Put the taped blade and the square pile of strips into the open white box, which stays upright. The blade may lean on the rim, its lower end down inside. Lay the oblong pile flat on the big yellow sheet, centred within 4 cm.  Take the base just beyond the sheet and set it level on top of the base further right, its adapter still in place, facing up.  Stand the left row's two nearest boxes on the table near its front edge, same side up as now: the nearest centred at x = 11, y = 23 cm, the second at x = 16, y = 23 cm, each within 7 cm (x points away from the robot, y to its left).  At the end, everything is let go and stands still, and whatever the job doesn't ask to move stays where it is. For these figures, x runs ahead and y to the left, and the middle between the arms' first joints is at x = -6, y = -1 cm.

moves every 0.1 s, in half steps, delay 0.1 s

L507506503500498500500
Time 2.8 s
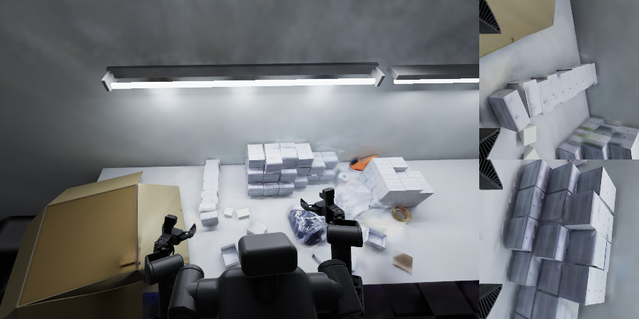C550 R595755401476554580596500529108e601751279 L431761368518559579597503476108e442750247

L515510506502494500500
L535522512502488498500
L550534518503484495500
L562538522503484495500
L564542520503482495500e555502487
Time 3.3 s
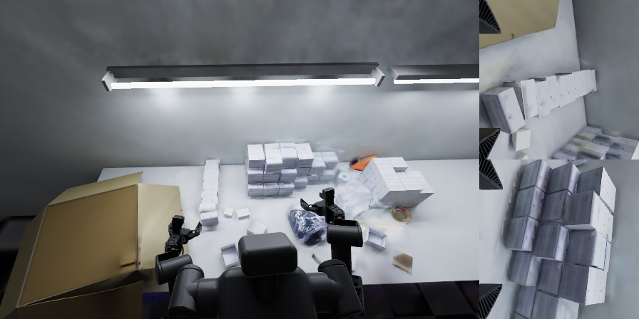C550 R595755401476554580596500529108e601751279 L438767372507557582599504489108e452751247

L566542521503482495500e548496484
L564546518501482496500
L564546520501484496500
L560548516501484496500
L544550511495486497500
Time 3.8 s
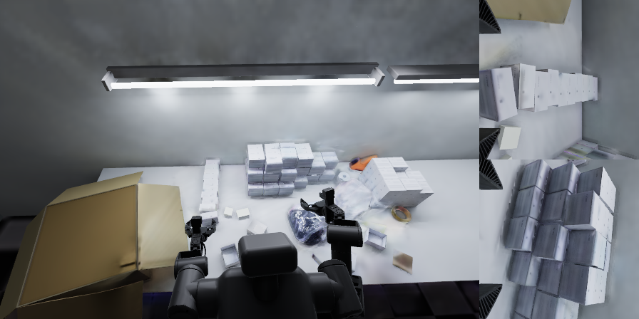C550 R595755401476554580596500529108e601751279 L452777378493554584600502507108e461751245

L534550507491488497500
L522536509493490497500
L515530504493494497500
L505526503494494499500
L502524502494496499500e484504513
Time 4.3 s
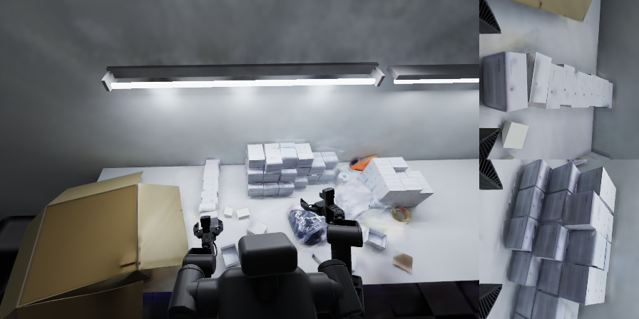C550 R595755401476554580596500529108e601751279 L456787379486559579599501516108e462752247

L504520501494498499500e480504512
L500516500496498499500
L502512502496498499500
L500512500e479502510
L500506502e466500506
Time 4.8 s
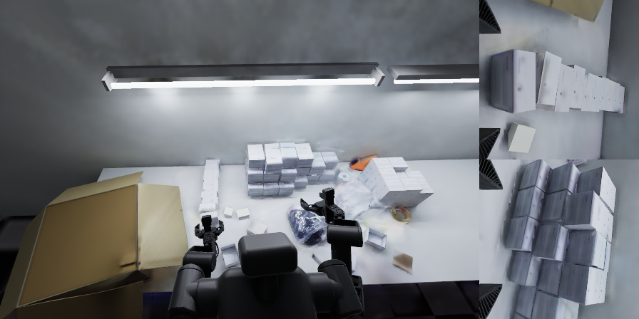C550 R595755401476554580596500529108e601751279 L457791379486563577598500519108e459753250

L498508500498498500500
L500510502496496499500
L504508501e475500508
L500502502e468498503
hold
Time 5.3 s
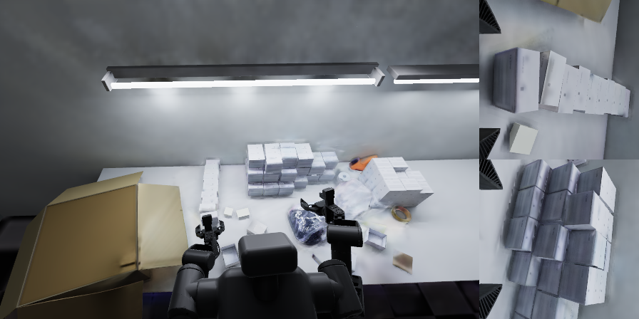C550 R595755401476554580596500529108e601751279 L456793379484564575598500520108e455753252

hold
hold
L498512514502502502500
L497524529
L496534537
L495534541e461504543
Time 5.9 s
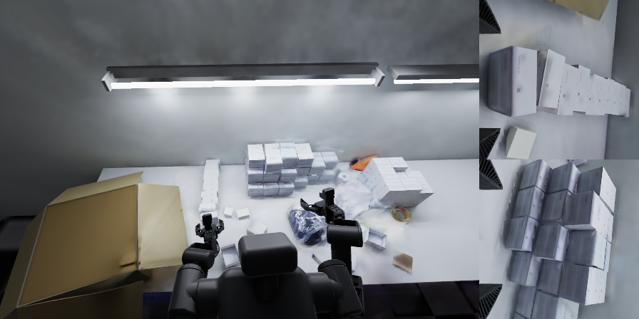C550 R595755401476554580596500529108e601751279 L456797384485564576598500520108e451754255

L493532542e453502544
L488530538
L498518523
L498512514
L496512513e471496519
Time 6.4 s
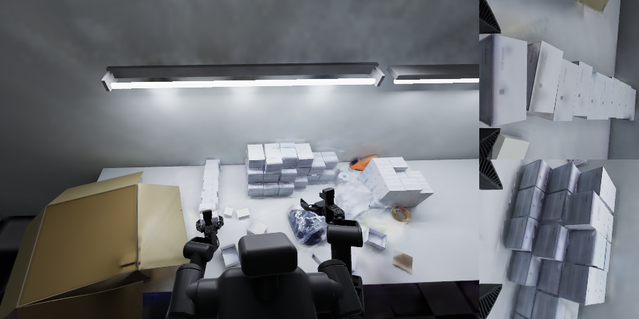C550 R595755401476554580596500529108e601751279 L454803391485564576598500520108e446755262

L497506509500502500475e470496515
L496502503498502502475
L502500500500500500479
L502500500500500500489
L502500500500500500488
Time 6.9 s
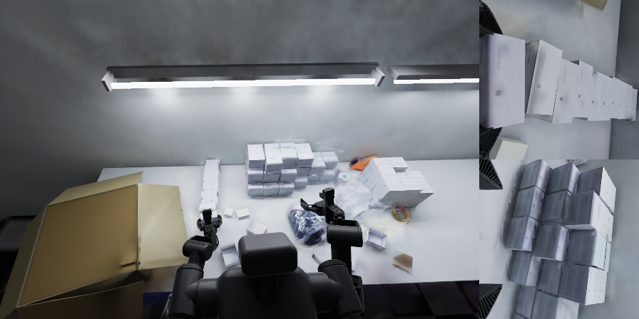C550 R595755401476554580596500529108e601751279 L454804392485564575598501519096e443754264

L502500500500500500488
L503486493
L504472487
L502468486
L500472488e479494493
L499486494e478494500
L498494500
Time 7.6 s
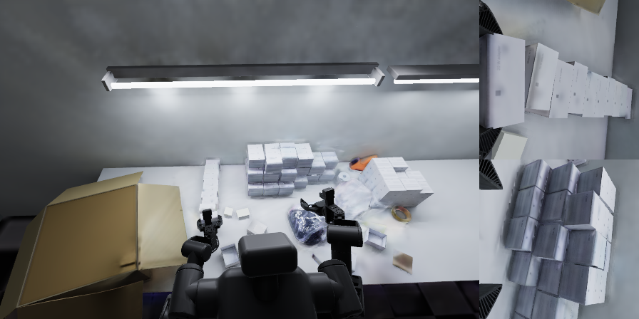C550 R595755401476554580596500529108e601751279 L455798389485564575598501519096e441753262

hold
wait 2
L500498490
L501498480
L499502456500504500490
L496502440e468476444
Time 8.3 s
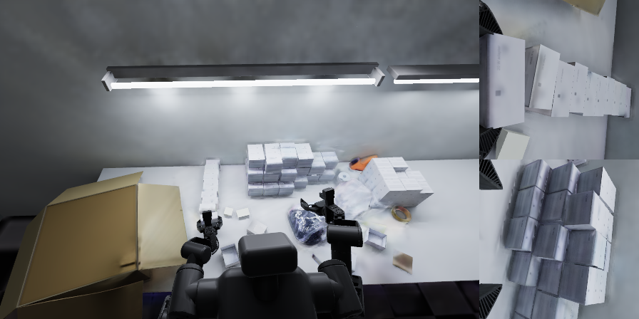C550 R595755401476554580596500529108e601751279 L455797385486563576598500518096e438751258

L494504428498504500490
L500504425498506500490
L499504423498506500490
L497504423498506500490
L497504423
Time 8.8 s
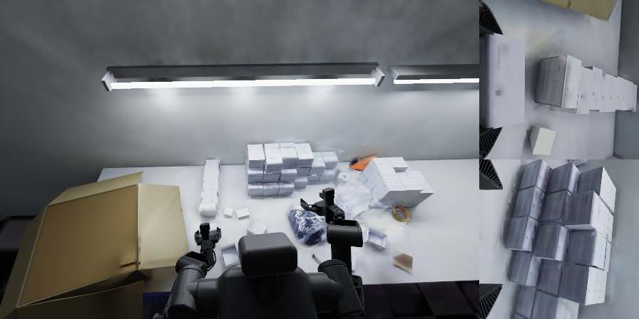C550 R595755401476554580596500529108e601751279 L455797367490564576599500513096e432743242

L497504421498504500490e494450426
L499504421498506500490e494446428
L495504422498504500490
L497504421498506500490
L499504421
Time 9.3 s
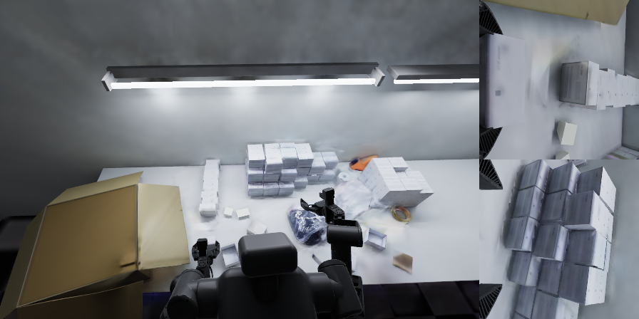C550 R595755401476554580596500529108e601751279 L454797349493563577600500509096e429729226

L499506421498504500490
L499506421498506498490
L497504419498506500490
L497504423496504501490e507434458
L500508449e511460472
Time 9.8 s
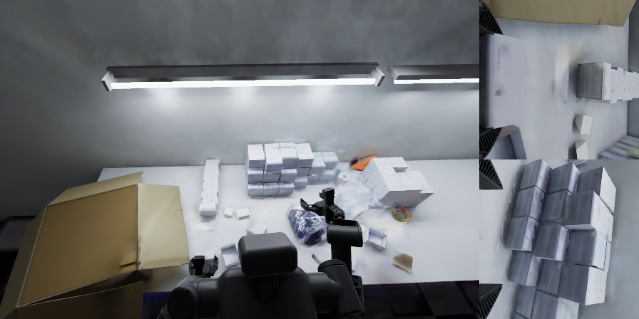C550 R595755401476554580596500529108e601751279 L455797331497564577600500504096e426714215

L495506460498502500490
L496504462
L497512456
L501514467
L500516476500502500490
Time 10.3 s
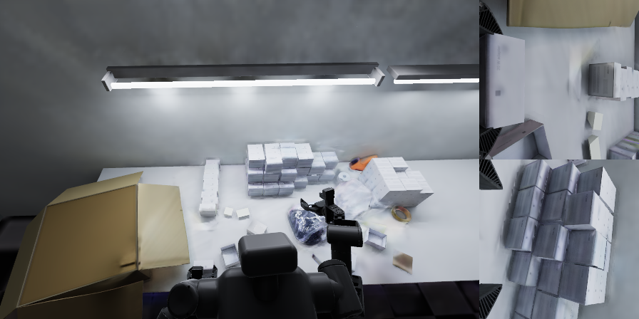C550 R595755401476554580596500529108e601751279 L454799322497564577600500503096e427706211

L501516482
L499514484
L500510488
L501510492
L501512494
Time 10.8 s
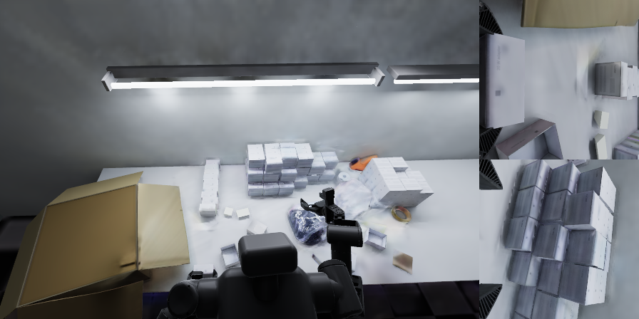C550 R595755401476554580596500529108e601751279 L454802319498564577600500502096e428705210

L501510496
L499508496
L500506498500500500514
L500502498500500500513
L500502498498500500511
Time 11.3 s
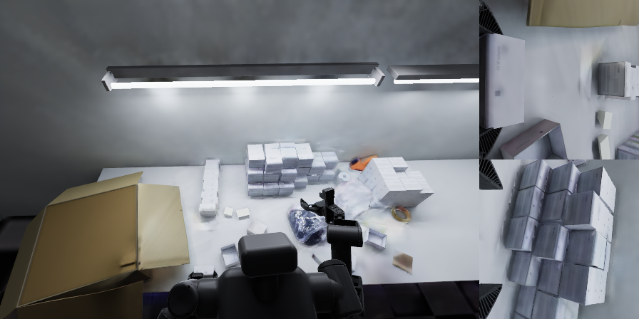C550 R595755401476554580596500529108e601751279 L454804318498564577600500502102e428706210

L500502498498500500506
hold
hold
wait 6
L500490498
L500480498
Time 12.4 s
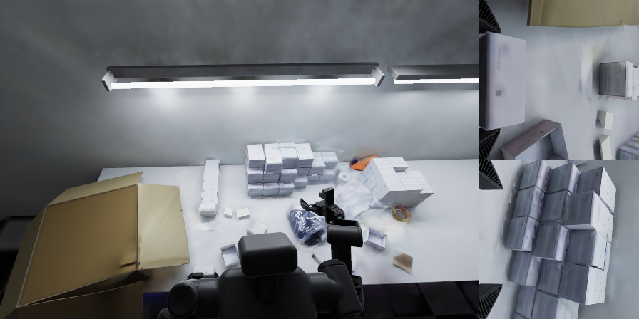C550 R595755401476554580596500529108e601751279 L454803318498564576600500502109e428704210

L501458496
L501442492
L502442502
L502450512
L500466536
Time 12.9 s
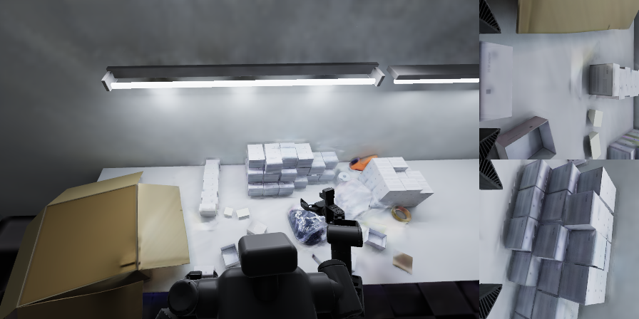C550 R595755401476554580596500529108e601751279 L454791318498565576600500503109e426699209

L499484555500502500500
L498490573
L497492580500502500500e501574528
L497494582e502580534
L496490586
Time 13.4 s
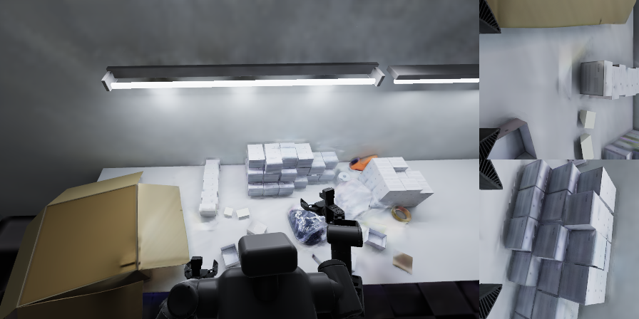C550 R595755401476554580596500529108e601751279 L454791333499567574600500501109e424711215

L496492584502502502500
L495494582
L494492584502502502500
L495496582
L494494584502500500500
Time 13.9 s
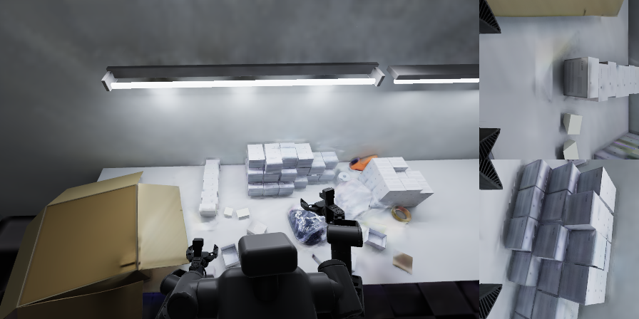C550 R595755401476554580596500529108e601751279 L453791352499568573600501500109e424729229

L497496582
L497494582500500500500
L499496579e517556580
L497494582500502500500e519550580
L499494581
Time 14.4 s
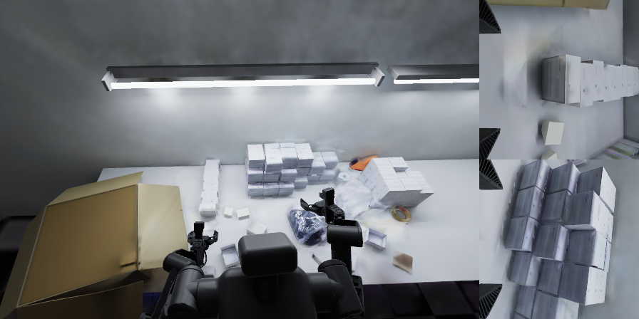C550 R595755401476554580596500529108e601751279 L452792370500570572600500500108e426743248

L497494580
L499496569
L500498549500502500500
L502496538
L502498534
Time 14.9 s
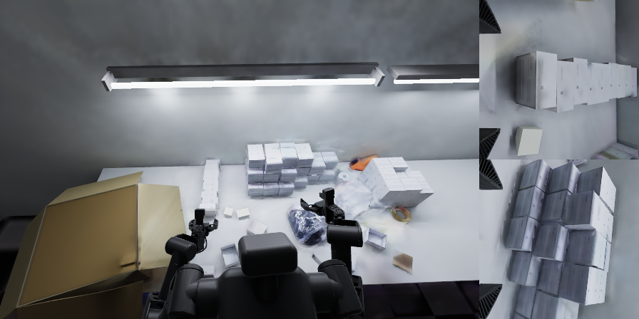C550 R595755401476554580596500529108e601751279 L451792385500570572600501499108e427748263

L501498532
L502500526
L501498520498500500500
L503498516
L501496516
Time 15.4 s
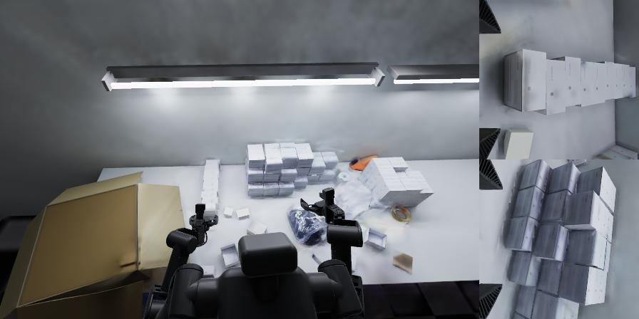C550 R595755401476554580596500529108e601751279 L451792390500571571600501499108e428749270

L500500514
L502500512
L502498512
L502500510
L501500506
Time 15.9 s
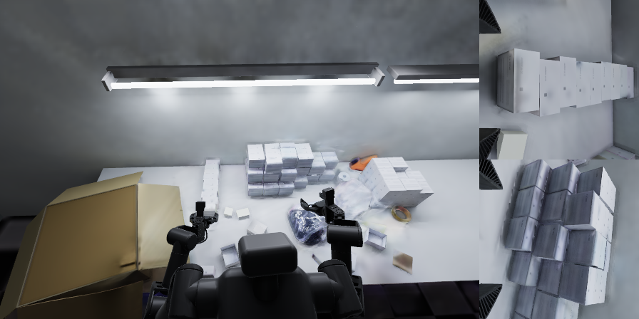C550 R595755401476554580596500529108e601751279 L451792393500571571600501499108e428750272

L503498504
L503498504
hold
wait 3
L500512514
L499526529
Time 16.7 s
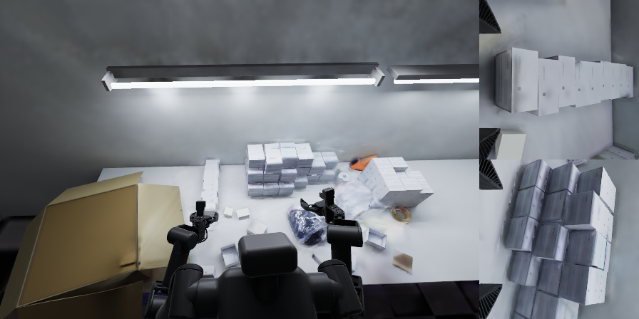C550 R595755401476554580596500529108e601751279 L451793395500570571600500499108e429750274

L500534535
L498536539
L500536536
L500534535
L501522520
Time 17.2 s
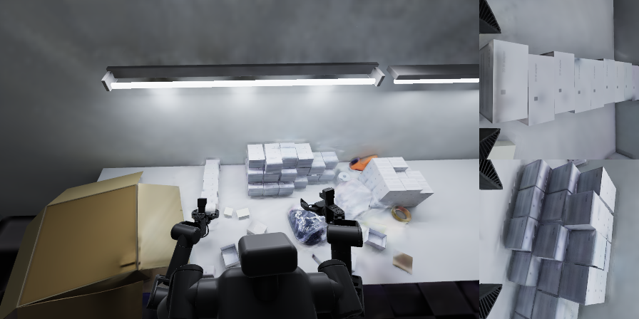C550 R595755401476554580596500529108e601751279 L451802404500570571600500499108e429750280

L500512512
L500512512
L501508508500500498474
L503502504500500498474
L500498502500500500477
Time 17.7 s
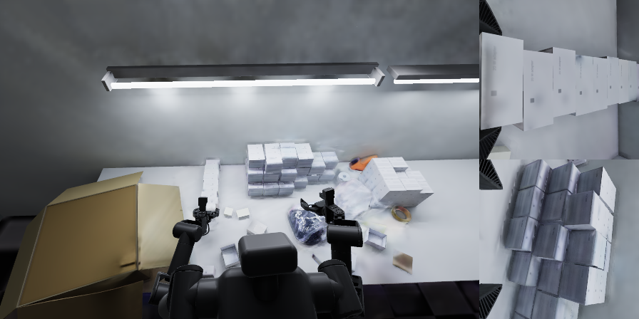C550 R595755401476554580596500529108e601751279 L451804406501571571600500499096e430750283

L500498500500500500487
L500498500500500500487
L500498500500500500487
L499484494
L498470486
L498468486
L496474487
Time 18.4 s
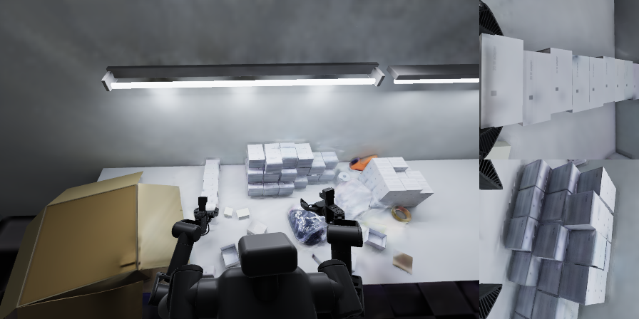C550 R595755401476554580596500529108e601751279 L451800404501571571600500499096e430750282

L497486492
L498496498
hold
hold
L498502488
L499502480
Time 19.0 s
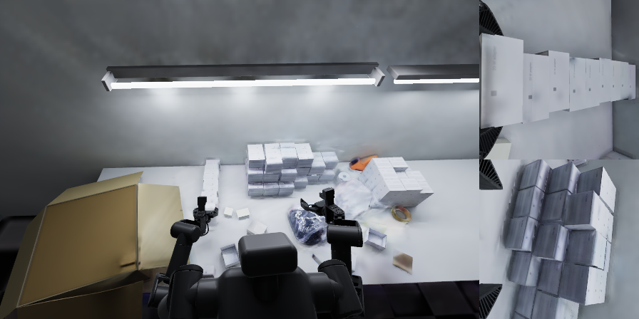C550 R595755401476554580596500529108e601751279 L451798402501571571600500499096e429750279

L499502458
L500500441
L502502429
L502502427
L502504425
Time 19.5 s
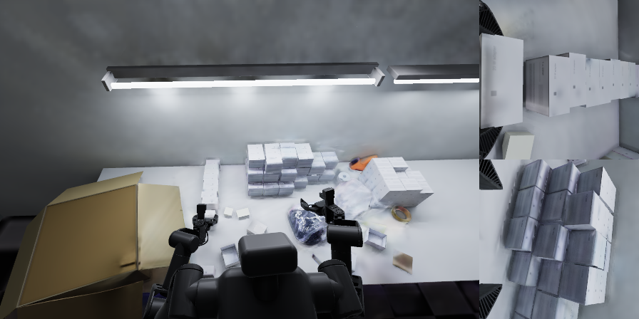C550 R595755401476554580596500529108e601751279 L452798388501570571600500499096e428749267

L499504423500498500490e505488422
L501504423e509486421
L504504424
L502502425498498500490
L501502423
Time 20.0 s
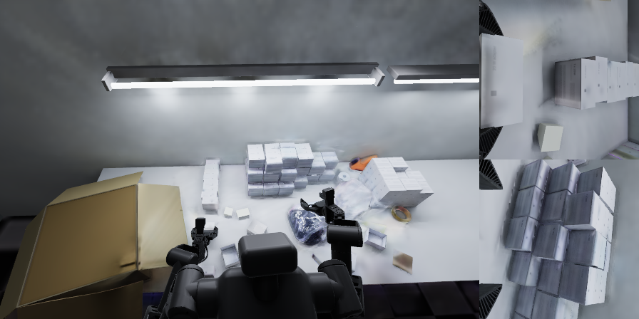C550 R595755401476554580596500529108e601751279 L452798370500570571600500500096e428744248

L502502425
L501506423
L503506422
L503504422498498500490
L504504424e511448433
